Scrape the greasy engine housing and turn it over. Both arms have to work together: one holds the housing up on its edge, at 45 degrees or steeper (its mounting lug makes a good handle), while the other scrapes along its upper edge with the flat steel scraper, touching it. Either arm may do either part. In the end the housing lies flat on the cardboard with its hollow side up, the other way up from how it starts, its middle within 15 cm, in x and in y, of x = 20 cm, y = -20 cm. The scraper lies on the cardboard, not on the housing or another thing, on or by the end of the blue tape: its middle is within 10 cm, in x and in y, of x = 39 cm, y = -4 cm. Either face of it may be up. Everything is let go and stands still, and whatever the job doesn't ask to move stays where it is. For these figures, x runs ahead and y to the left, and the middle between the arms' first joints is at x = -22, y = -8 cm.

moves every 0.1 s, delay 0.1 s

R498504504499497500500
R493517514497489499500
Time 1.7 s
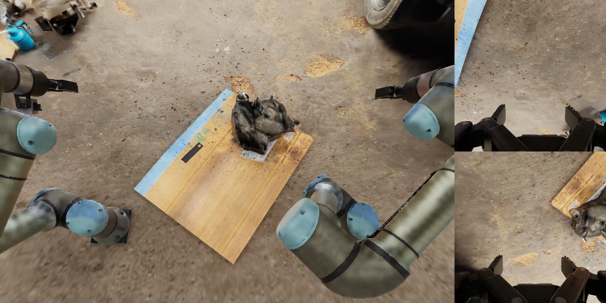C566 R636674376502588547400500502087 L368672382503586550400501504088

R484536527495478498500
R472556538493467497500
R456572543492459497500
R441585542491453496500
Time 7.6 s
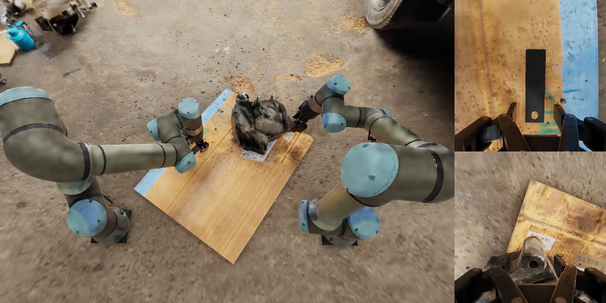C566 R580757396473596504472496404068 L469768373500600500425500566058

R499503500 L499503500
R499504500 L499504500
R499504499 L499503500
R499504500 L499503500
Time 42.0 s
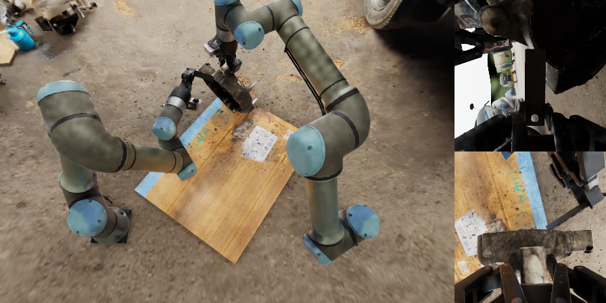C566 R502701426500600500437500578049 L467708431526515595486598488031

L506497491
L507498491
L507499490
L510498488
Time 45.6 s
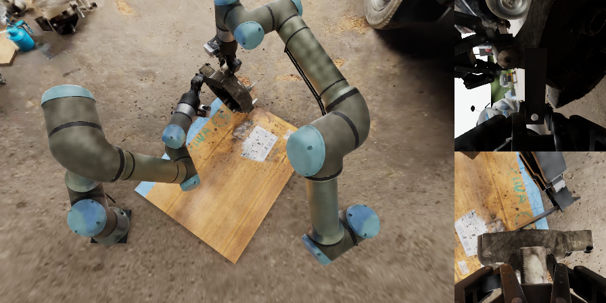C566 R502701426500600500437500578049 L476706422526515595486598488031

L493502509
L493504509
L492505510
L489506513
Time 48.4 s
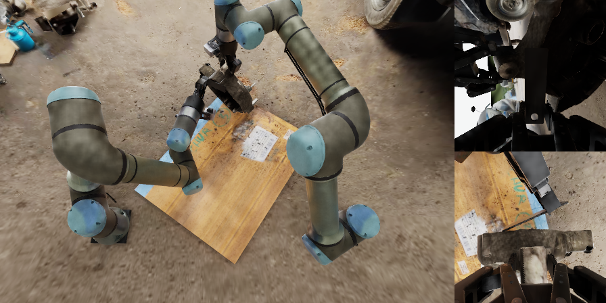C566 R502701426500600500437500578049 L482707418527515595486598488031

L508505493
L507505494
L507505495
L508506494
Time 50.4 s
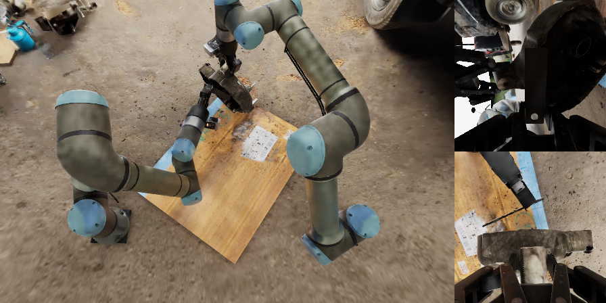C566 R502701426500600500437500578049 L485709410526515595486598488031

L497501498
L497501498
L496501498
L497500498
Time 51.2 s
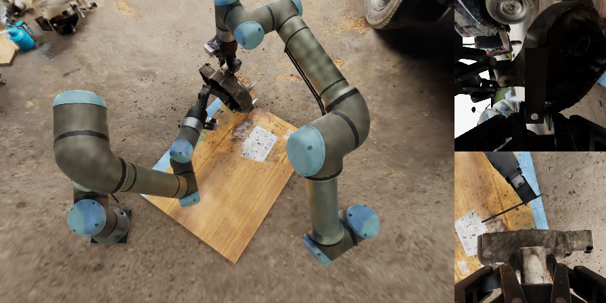C566 R502701426500600500437500578049 L483708409526515595486598488031

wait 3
R500500501500502500490 L495499497
R500499502500504500490 L490496494
R501499503500506500490 L487494491
R501499503500506500490 L487493491
R501499503500505500490 L491496493
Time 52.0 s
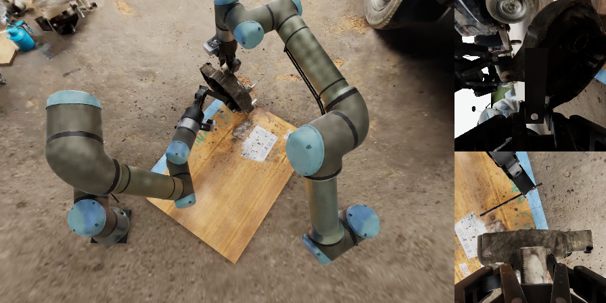C566 R502701426500600500442500581049 L479707407526516595486598488031

R501499503500506500490 L490496494
R502499504500509500490 L489497495
R502499504500511500490 L486495494
R502499504500510500490 L487496495
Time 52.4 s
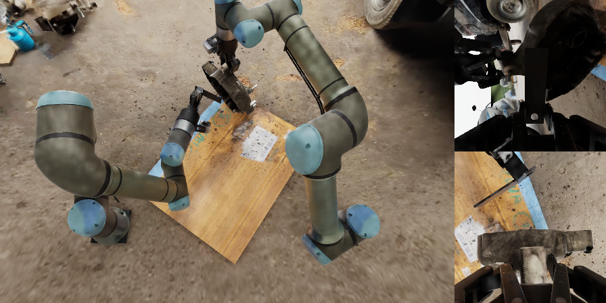C566 R503701428500600499450500587049 L475706405526516595486598488031

R502499504500511500490 L486497496498501503490
R503498505500513500490 L485500499497501507490
R503498505500514500490 L485500500496502509490
R503498505500516500490 L487504503496502510490
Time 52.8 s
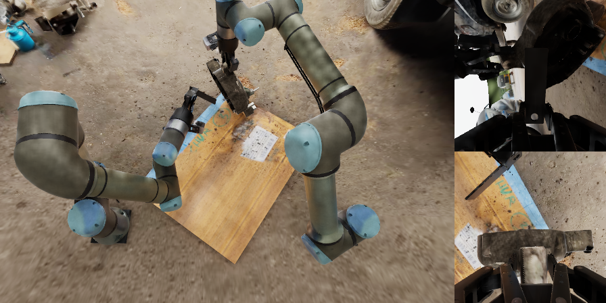C566 R503701429500600499462501592049 L470705404526519595481597486031

R504499506501519500490 L488505505494503512490
R505499506501521500490 L491506505494503513490
R505499507501521500490 L495503503494503513490
R506498506500520500490 L498503502494504513490
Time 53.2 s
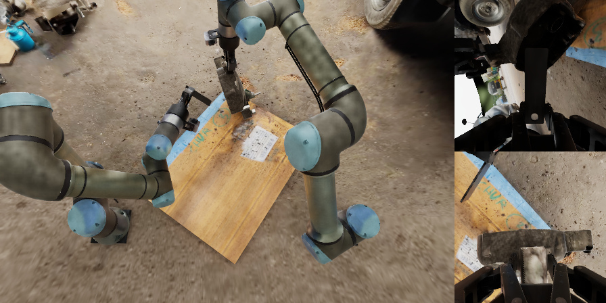C566 R505701431500600500484500599049 L466707406526530592466592480031

R506498506500520500490 L499502503494504513490
R507499505500520501490 L499502503494505513490
R506499505501521501490 L499502502494505513490
R507499504501521500490 L499501502494505512490
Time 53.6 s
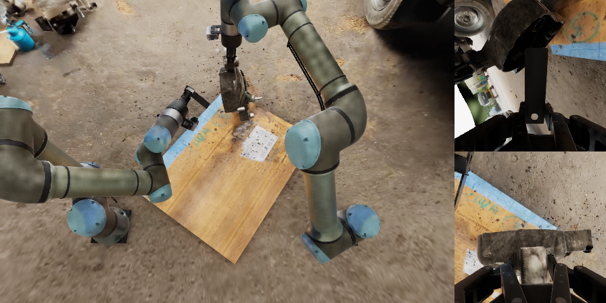C566 R507701433500600499513501599049 L466709407524542587448582475031

R507498504500521500490 L499502502494505512490
R508498503500521500490 L500502503494506512490
R508498503500521500490 L500502503494506512490
R507498502501520500490 L500501503494506512490
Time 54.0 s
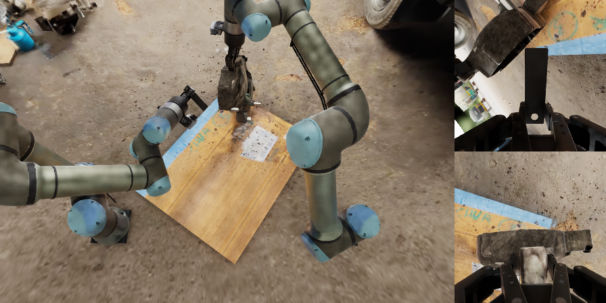C566 R509701434500600499535501593049 L465710407523551583435572474031

R508498502500520500490 L500502502494506512490
R508498501500521500490 L500502502493507512490
R508498501500521500490 L501502502493508511490
R508498500501521500490 L501501503493508511490
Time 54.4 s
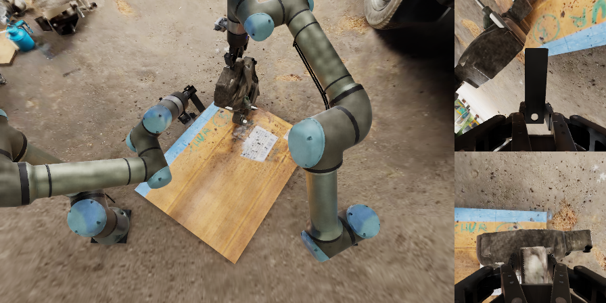C566 R512701434500600499561501579049 L465711408520562576422557474031

R508498500501520500490 L501502503494508510490
R508498500501521500490 L500502502494508510490
R508498499501520500490 L500503502494508510490
R508498498501521500490 L501502502493508511490
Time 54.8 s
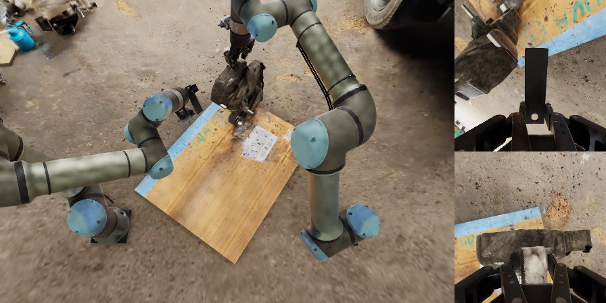C566 R515701434500600500579500561049 L465712409519570568413544479031

R508498498500520500490 L501502503493509510490
R508498498500521500490 L501503503493509510490
R508498498500521500490 L501503503493509510490
R507498493501514500490 L502504504494508508490
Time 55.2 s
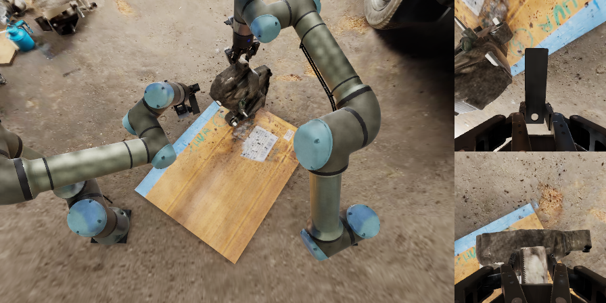C566 R517701433500600499591500542049 L465713410517577561407532485031

R507498489501506501490 L502506505495507506490
R507498485 L503508506496506505490
R506498486 L503507506497505504490
R506499487 L503506506497504503490
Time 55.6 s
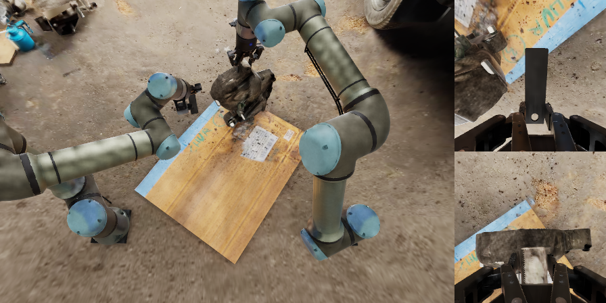C566 R520701428500600500594501534049 L466716412515583554403523492031

R507500486 L502505505497503503490
R507500486 L503504504497503503490
R506501487 L503504504498503503490
R505501489 L503504504498503502490
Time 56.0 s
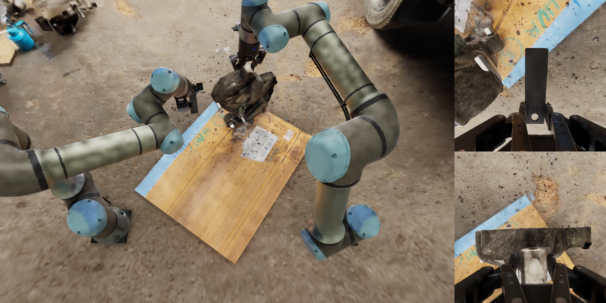C566 R522701424499600500594501534048 L466717413514585551402520494031

R505501489 L502503503498503502490
R505501490 L502503503498502502490
R504501493 L502502502
R503500494 L502502502499502501490
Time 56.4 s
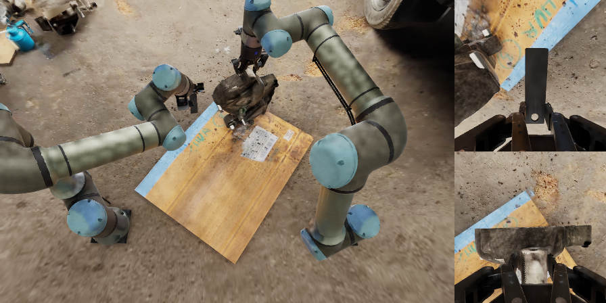C566 R523702420499600500594501534048 L467719414513586549401517497031

R503500494 L502502502
R504500493500500501490 L502503503499503501490
R503500494 L503502503499502501490
R503500494 L502502502499502502490
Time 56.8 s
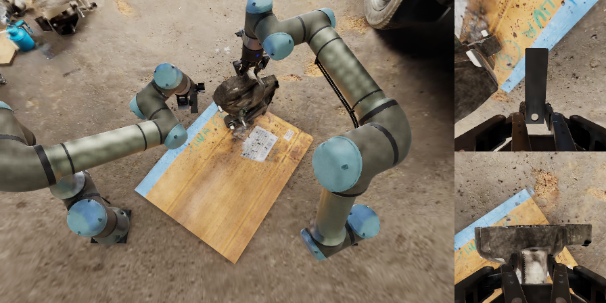C566 R524702417499600500594501534048 L467720415513587548401516499031

R502500494 L502502501
R502500494 L502502501499501501490
R502500496 L502501502
R501500496 L502501502499501501490
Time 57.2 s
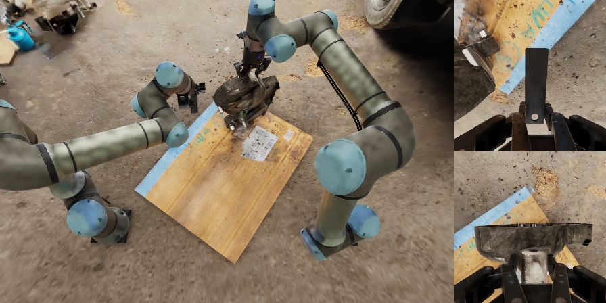C566 R525702416499600500594501534048 L468720415513588547401514500031

R501500496 L501501502
R501500496 L501501501499501501490
R501500497
R501500497 L501501501499502501490
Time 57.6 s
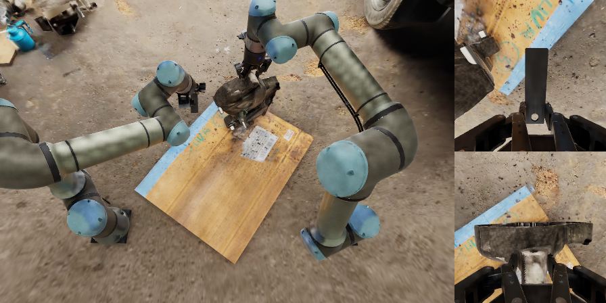C566 R526702414499600500594501534048 L468721416512588545401513501031

R501500497 L502501501
R502500497 L502501501
R501500497
R501500497 L501501501
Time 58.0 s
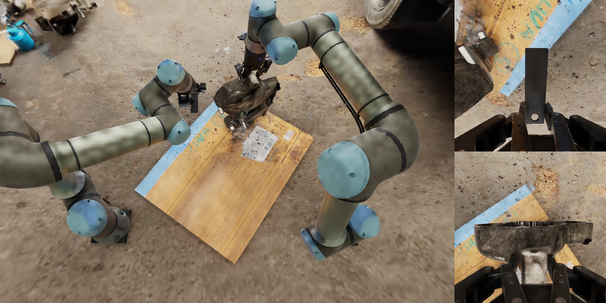C566 R526702413499600500594501534048 L468721416512589545401512502031

R501500497 L501501501499501500490
R501500497 L501501501
R501500497 L501500501
R501500498 L501501501499501501490
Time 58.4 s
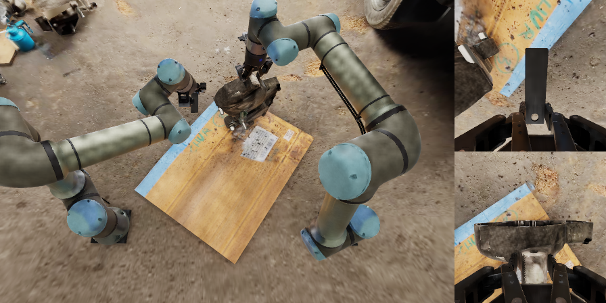C566 R526702412499600500594501534048 L469722416512589544401512503031

hold
hold
hold
hold
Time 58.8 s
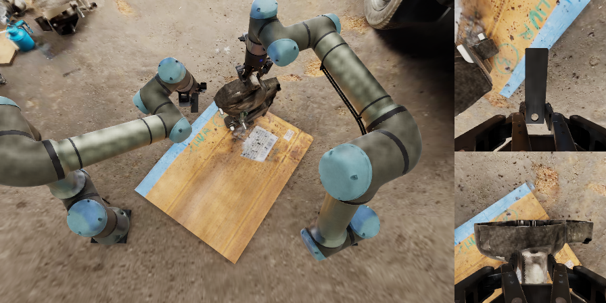C566 R526702412499600500594501534048 L469722417512589543401512504031

R503500494 L503505503498503502490
R505500488 L506509505496506504490
R506500485 L508511507495507505490
R505501486 L506508506496506504490
R505501486 L504506505497504503490
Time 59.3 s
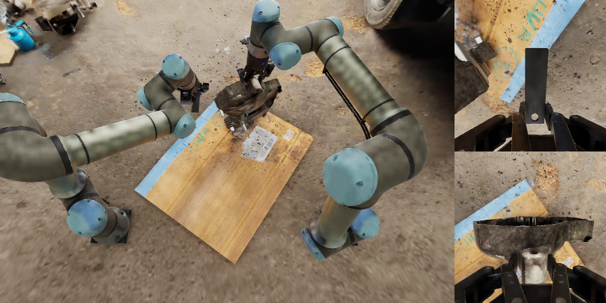C566 R528702408499600500594501534048 L471725418511592539401508509031

R505501485 L504505504498504502490
R505501485 L504506504498504502490
R505501485501500501490 L504506504497504502490
R505501484 L504506504497504503490
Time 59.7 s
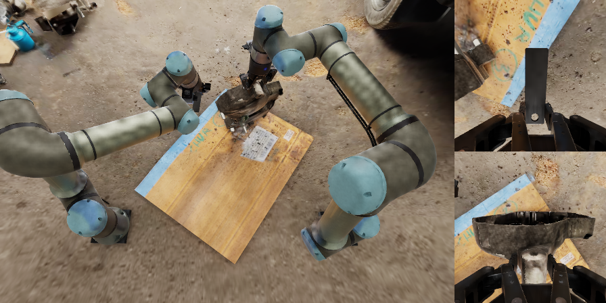C566 R530703403499600500594501534047 L472727420510593536401505514031

R505502485 L504505504497503502490
R505502485 L504506504497504502490
R505502485502500500490 L504506504497504502490
R505502485 L505506504497504503490
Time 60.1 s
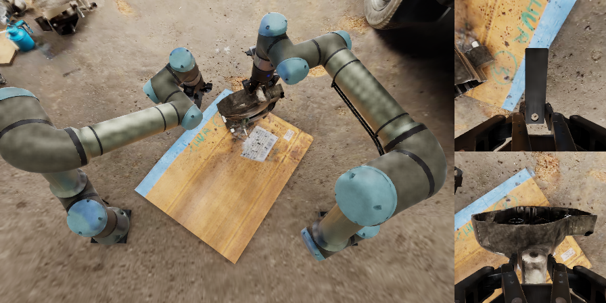C566 R532704397498600500594502534047 L473729421509594532402503518031

R505502486 L505506504498504502490
R506502487 L505506504497504502490
R505502486 L504506504497504502490
R505503486 L505506504497504502490
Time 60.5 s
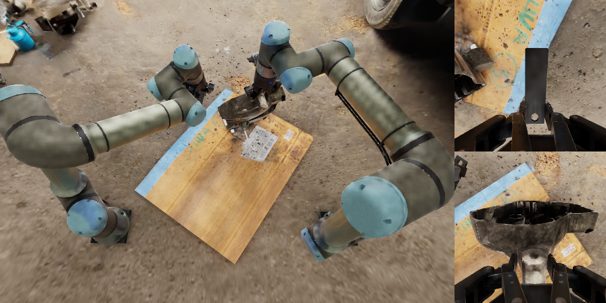C566 R534706391498600501594501534047 L475731423508596528403501524031

R505503486 L505506504497504502490
R505503486 L505507504497504502490
R505503485 L505506504497504502490
R504503486502500501490 L504506503498504502490
